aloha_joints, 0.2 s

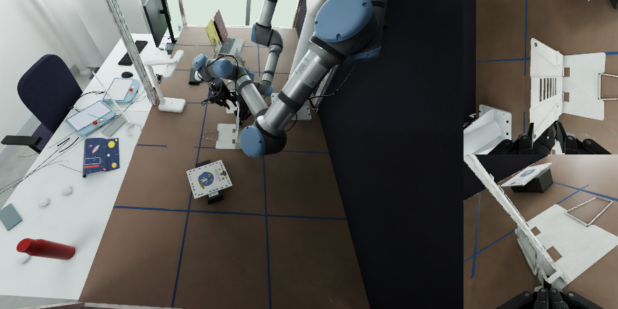R joints 16 -36 54 -18 97 34, 350 200 18, 14 72 -68, 82 -47 -33, 0. L joints -49 -128 -103 -48 -143 -125, 407 239 210, -47 0 -88, 88 1 -47, 41. Camera 375 1096 1008, 2 -55 -84, -100 -3 0
[-0.847, -2.237, -1.798, -0.835, -2.489, -2.189, 0.46, 0.272, -0.623, 0.949, -0.311, 1.690, 0.586, 0.00]

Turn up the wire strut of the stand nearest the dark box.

[-0.906, -2.246, -1.669, -1.137, -2.372, -2.293, 0.46, 0.269, -0.622, 0.944, -0.315, 1.688, 0.587, 0.00]
